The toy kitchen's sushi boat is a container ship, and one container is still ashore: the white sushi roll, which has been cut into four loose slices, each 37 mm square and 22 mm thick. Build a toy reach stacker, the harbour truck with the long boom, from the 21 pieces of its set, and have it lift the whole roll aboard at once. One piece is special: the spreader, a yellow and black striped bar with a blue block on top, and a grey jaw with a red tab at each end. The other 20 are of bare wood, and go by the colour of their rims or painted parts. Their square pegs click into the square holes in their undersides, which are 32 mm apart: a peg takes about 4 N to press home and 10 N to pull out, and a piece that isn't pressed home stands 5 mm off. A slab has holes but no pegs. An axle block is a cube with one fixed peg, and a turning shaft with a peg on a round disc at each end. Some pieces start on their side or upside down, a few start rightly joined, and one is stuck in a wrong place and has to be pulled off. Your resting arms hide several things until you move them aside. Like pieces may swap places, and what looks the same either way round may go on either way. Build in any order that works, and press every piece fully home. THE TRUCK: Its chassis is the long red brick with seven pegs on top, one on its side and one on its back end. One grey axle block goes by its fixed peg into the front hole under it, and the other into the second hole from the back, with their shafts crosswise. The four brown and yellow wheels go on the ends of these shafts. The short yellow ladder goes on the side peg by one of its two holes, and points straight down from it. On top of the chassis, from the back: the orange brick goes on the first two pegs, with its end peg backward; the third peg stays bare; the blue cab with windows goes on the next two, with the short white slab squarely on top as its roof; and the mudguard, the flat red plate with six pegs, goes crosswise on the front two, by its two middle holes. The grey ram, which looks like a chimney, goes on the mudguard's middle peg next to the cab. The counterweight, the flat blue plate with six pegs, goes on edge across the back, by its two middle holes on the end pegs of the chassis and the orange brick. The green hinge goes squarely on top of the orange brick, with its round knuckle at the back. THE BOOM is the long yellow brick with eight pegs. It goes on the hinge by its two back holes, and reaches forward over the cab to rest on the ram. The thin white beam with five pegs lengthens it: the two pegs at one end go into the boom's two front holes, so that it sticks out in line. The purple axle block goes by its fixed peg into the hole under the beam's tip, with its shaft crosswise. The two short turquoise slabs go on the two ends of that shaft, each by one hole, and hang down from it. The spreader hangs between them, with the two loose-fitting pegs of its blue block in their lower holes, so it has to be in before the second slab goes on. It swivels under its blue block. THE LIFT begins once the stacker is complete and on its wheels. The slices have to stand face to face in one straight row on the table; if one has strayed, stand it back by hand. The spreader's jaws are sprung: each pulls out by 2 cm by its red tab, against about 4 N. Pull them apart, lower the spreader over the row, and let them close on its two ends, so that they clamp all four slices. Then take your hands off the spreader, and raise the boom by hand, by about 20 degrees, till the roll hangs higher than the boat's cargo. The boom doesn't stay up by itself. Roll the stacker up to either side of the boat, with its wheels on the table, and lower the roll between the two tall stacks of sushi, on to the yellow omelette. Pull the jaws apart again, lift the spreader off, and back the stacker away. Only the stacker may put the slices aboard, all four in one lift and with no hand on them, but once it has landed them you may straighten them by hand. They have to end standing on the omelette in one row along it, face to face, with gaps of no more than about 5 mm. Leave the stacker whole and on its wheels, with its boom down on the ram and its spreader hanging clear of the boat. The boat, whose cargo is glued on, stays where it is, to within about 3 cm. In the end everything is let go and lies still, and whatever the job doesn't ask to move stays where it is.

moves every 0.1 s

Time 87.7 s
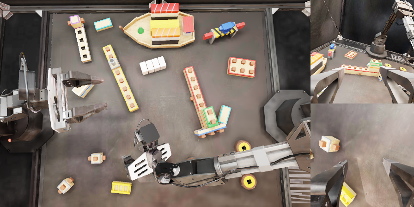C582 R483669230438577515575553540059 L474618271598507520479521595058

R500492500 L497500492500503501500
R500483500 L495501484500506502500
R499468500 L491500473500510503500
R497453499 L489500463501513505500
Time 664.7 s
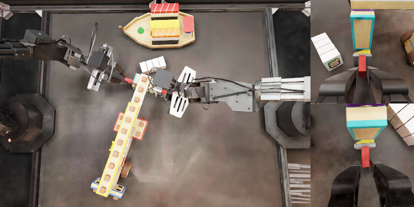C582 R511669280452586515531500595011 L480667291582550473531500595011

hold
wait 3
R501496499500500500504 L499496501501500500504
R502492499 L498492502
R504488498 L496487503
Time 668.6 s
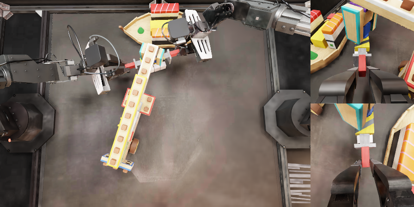C582 R521657311452587485469499595012 L482655300584549525472500596012

R502501505 L498500503500499500504
R502501505 L498500503
R502500505 L498500504500499500490
R503500505 L498500504
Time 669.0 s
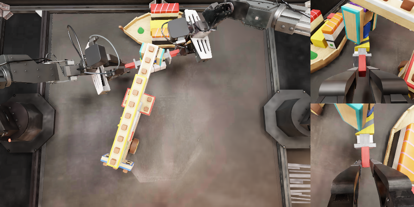C582 R521657311452587485469500595012 L482655300584549525472500596011

R503500505 L498500504500499500504
R503500505 L498500504
R502500504 L498500504
R503501504 L498500504500499500490
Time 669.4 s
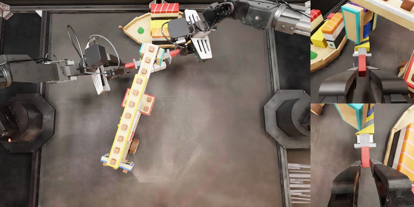C582 R521657311452587485469500595012 L482655300584549525472500596012

R502500505 L498500504
R502500505 L498500503500499500504
R502500505 L498500503
R502501504 L498500503500499500490
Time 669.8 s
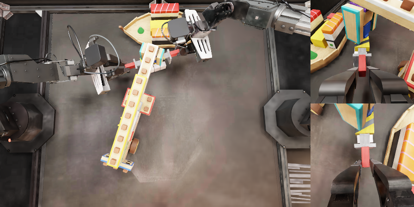C582 R521657311452587485469500595012 L482655300584549525472500596012

R502501504 L498500503
R502501504 L498500504500498500504
R502501504 L498500503
R502501504 L498500504500499501490
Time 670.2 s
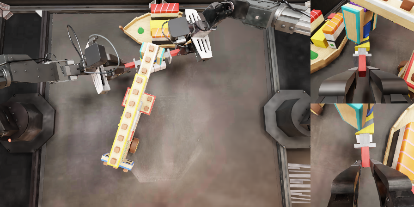C582 R521657312452587485469500595012 L482655300584549525471500596012

R501501503 L498500503
R501499503 L499499503500499500504
R501498503 L499499504
R501498503 L499499503501499500490
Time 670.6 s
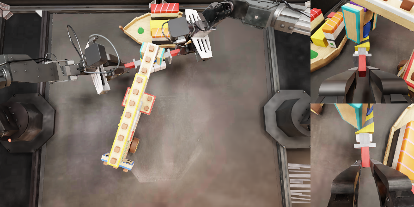C582 R521657312453587485469500595012 L482655300583549525471500596012

R500499502 L499499503
L499499503500499500504
R500498501 L499499502
L499499502500499500490
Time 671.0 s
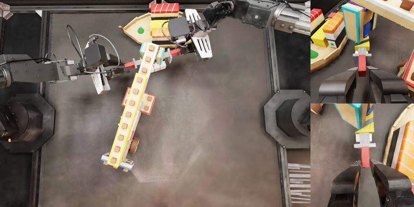C582 R521657312453587485469500595012 L482655300583549525471500596012

R501502503 L500502503
R502505504 L501505505501499500504
R502510504 L501510505
R502513503 L501513504500499500490
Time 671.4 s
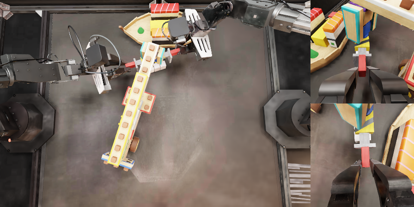C582 R521659313453587485469500595012 L483657301583549526470500596012

R502516502 L500516503
R502516502 L499517502500499500504
R502513501 L498513502
R503511501 L498511502499500500490
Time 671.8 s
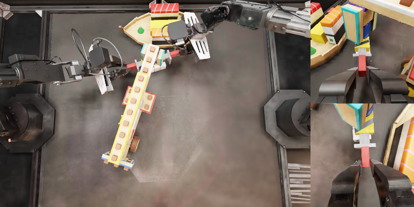C582 R521663313453587485469499595012 L483661301583549526470500595012

R503510501 L498511501
R503510501 L498511501500500501504
R502509500 L498510501
R502509501 L497510500500499501490
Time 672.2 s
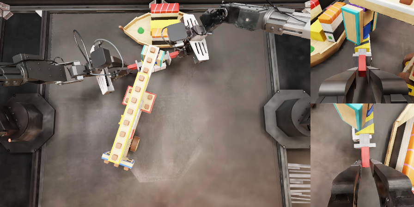C582 R521666313452587485469499595012 L483664302583549526470500596012

R503510500 L497511500
R503509500 L497510500499499501504
R503506499 L497507500
R503504499 L497505500499500501490
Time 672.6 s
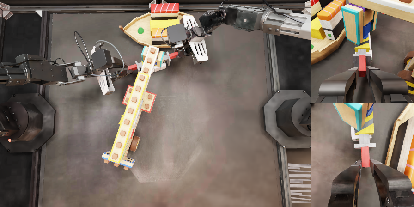C582 R521667314452587485469499595012 L483665302583549526470500595012

R503503499 L497504501
R503502499 L497504501500500500504
R503501500 L498503501
R502502500 L497503500500499501490
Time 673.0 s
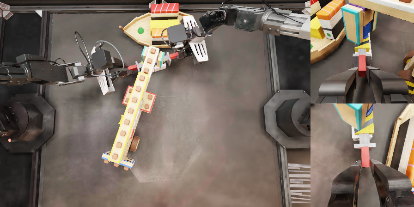C582 R521668313452587485469500595012 L483666302584548526470500596012

R502502500 L497502501
R502501500 L497503501500499501504
R502501500 L497503501
R502501500 L497503501500500501490
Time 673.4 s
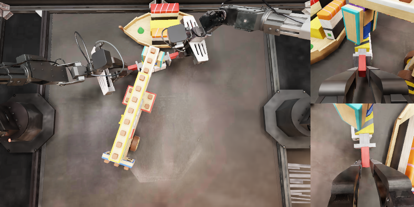C582 R521668314452587485469500595012 L483666302583548526470500595012

R502501499 L497502500
L498502500499500501504
L497503500
L497503501500499501490
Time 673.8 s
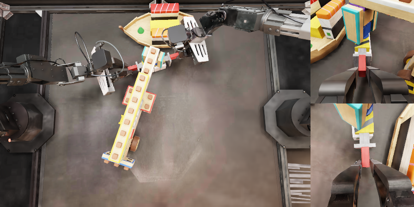C582 R522668313453587485469500595012 L483666301583549526470500596012

L498502501
L498502501500500501504
L498502501
L497502500500500501490
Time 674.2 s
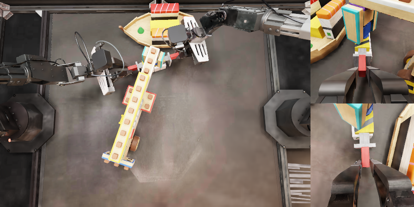C582 R522668313453587485470500595012 L483666301583549526470500595012

L497502500
L498502501500500500504
L498502501
R497500499 L499502501500499500490
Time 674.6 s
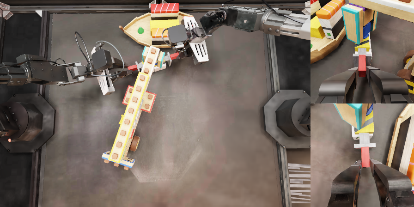C582 R522668313453587485470500595012 L483666301583549526470500596012

R495500498 L501502500
R493500498 L502502500500499501504
R490499496 L504502501
R488499495 L506502501500500500490
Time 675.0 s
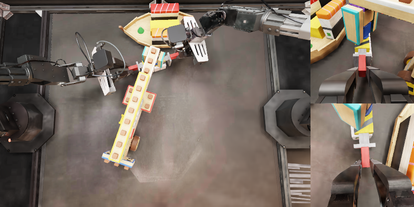C582 R521668313453587485470500596012 L484666302583549527469500595012

R487499495 L506502501
R487499494 L506502502500500500504
R487499495 L506501502
R490498494500501501500 L503501503500503501490
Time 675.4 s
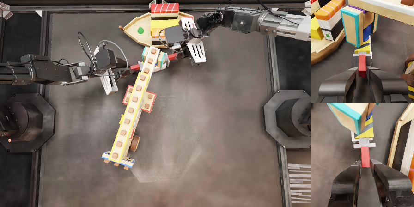C582 R520669313453587485471501596012 L486666302583549526470501595012

R492498493500503501500 L501501503500505501490
R493498493501506501500 L500501505501508501504
R496498491501508501500 L500501505501510500500
R496498490501509501500 L500501506501511500490
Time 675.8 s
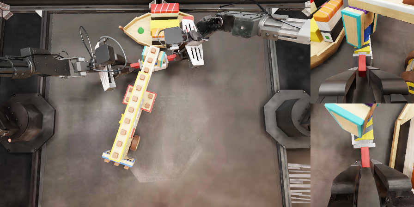C582 R519669312452587490480500598012 L485666304585549519478501597012

R496498488500510501500 L500501506501512500490
R496497488500510501500 L501501505501512500504
R496497488501509501500 L501500505501512500500
R496498489501507501500 L501501504501511500490
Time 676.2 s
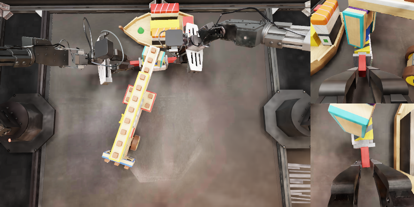C582 R520669310451587496493501600012 L485666306587549508490500600012

R495497490501506501500 L501501503501509500490
R495497492500503501500 L501500501500506500504
R495497493 L501501500500504500500
R495497494 L501500499501502500490
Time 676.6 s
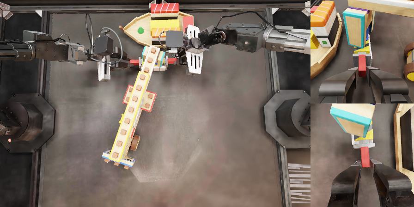C582 R520669309451587498498500600012 L485666307587549503496500600011

R495497494
R495497494 L501500499500501500504
R495497494
R495497494
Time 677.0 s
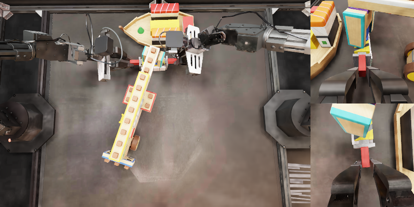C582 R520669309451587498498500600012 L485666307587549503496500600011

R495497495
R496497496
R496497496
R496497496
R496497496
R496497496
R496497496
R496497496
R496497497
R497498497
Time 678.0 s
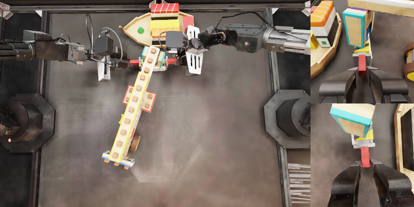C582 R520669308451587498498501600012 L485666307587549502497500600011

R497498497501499501523 L501500500500500500523
R497498497501499501523 L501500501500500500523
R498499498500499500514 L500500501500499500514
L499499503
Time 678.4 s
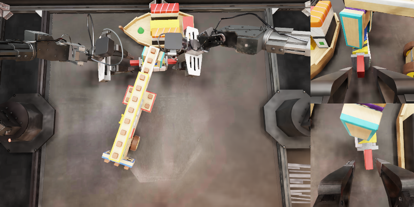C582 R519668307450587498497500600033 L485667306587549501498500600033

R501501502 L499499502
R500501503 L499500503
R500501503 L499499503
R500501503 L499499503
R500501503 L499499503
R500501503 L499499503
R500501503 L499499503
R500500503 L499500503
R500501502 L499500502
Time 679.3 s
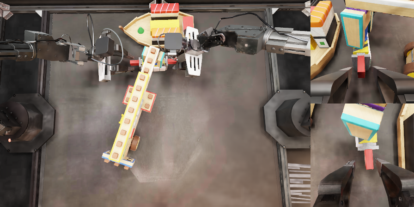C582 R519668307450587498496500600033 L485667306587549502498500600033

R501501502 L499500502
R501501502
R501501502
R501501502
R501501502
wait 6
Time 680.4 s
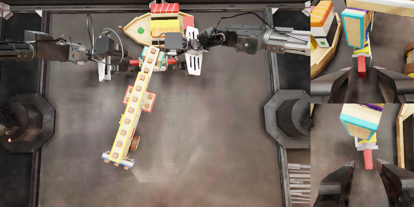C582 R519668307450587498497500600033 L485667307587549502497500600033

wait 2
L492496499
L485491500
L477481501502496501520
L474472502504491502520
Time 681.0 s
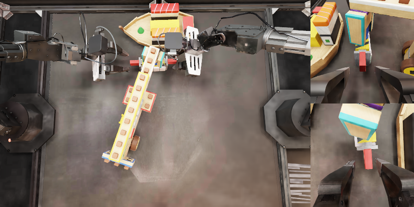C582 R519668307450587498497500600033 L480663307586550506494499600046

L480465501506486503510
L486462500507483504500
L495474496505489502500
L498477496503489502500
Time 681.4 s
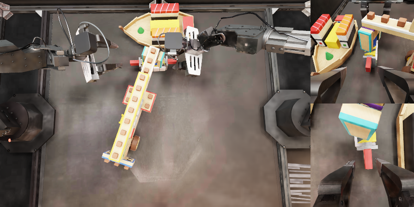C582 R519668307450587498497500600033 L475651308582552524477491597052

L498475499501484502500
L499473498500484501500
L502476496499486501500
L503477499497487500500
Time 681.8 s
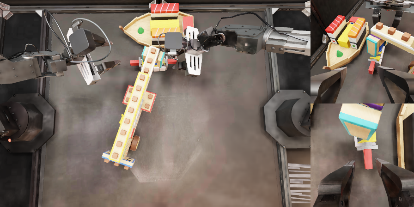C582 R519668307450587498497500600033 L474643307575554539459491591052

L505477498497487499500
R504493500 L507476496496487499500
R508486500 L508475495497487500500
R515473505500501502500 L511474491496486501500
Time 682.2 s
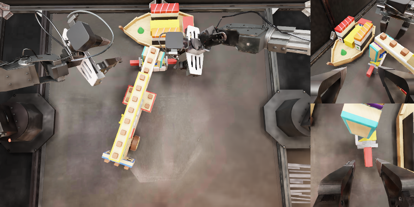C582 R520666307451587498496500600033 L475636306567557548444497583052

R522465510501501503500 L513472489493484501500
R526467518500501505500 L514477487492485502500
R527473522500500506500 L513483487492487503500
R526476525499501507500 L513488488492488503500
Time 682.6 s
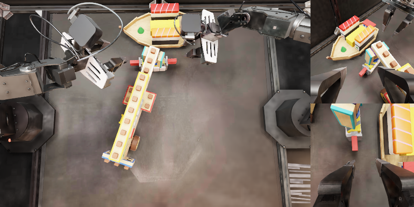C582 R528655315446584498496499600033 L479629302556563553429504571052

R525478525499501507500 L513490488493488504500
R524479525499501508500 L514491487493489504500
R523479525499501508500 L514492486493489505500
R522478526499501508500 L515493486494489505500
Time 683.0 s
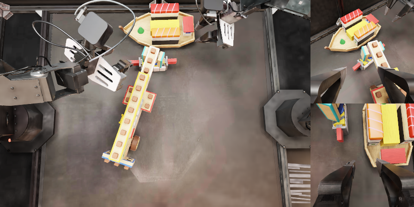C582 R536649325439579498497500600033 L483626297545571553419507559052

R522477528499501508500 L515493485494489505500
R521476529499500509500 L515494485494489505500
R521477530499500508500 L518493482493488506500
R520481529500501507500 L518493481493487507500
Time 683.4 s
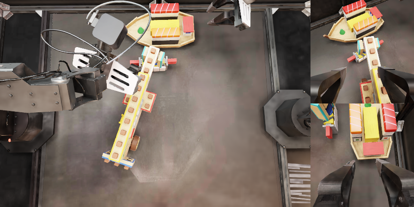C582 R544642336432574498497500600033 L487625292532579552411507545052

R514487521499501505500 L516494483495490505500
R508498512499500503500 L515499484496492506500
R503505505 L515502485496492506500
R501508503 L514503486497493506500
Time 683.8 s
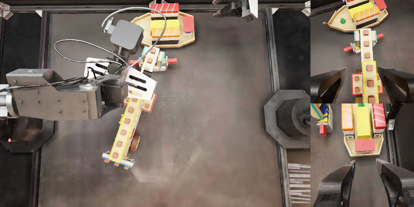C582 R547641340430572498497499600033 L492625286520585548406503534052

R500508502 L512503488498495505500
R500505501 L508504493500497502500
R500503500 L505505497
L504505499
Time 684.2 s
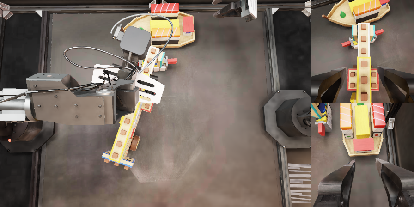C582 R547642341430572498497499600033 L494627284516587547405502530052

L502507501
L501508501
L501509501
R500502499 L501506501
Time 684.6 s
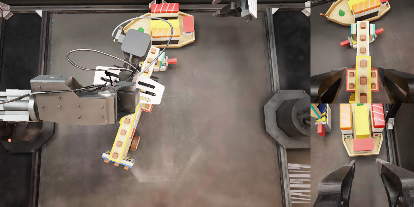C582 R547642341430571498497500600033 L494630284517587547405502530052

L501503501
L501501501
hold
hold
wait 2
